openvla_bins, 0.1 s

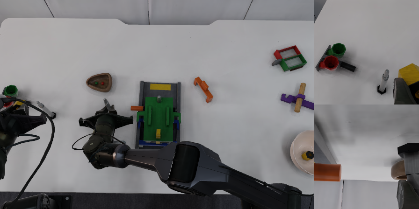R -159 17 854, -2 -50 87, -100 4 1, 13. L -354 13 649, -15 -50 85, 98 -19 7, 25. Camera 858, 0 -38 -92

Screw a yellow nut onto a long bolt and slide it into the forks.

128 129 130 128 128 128 0 128 128 128 128 128 128 0
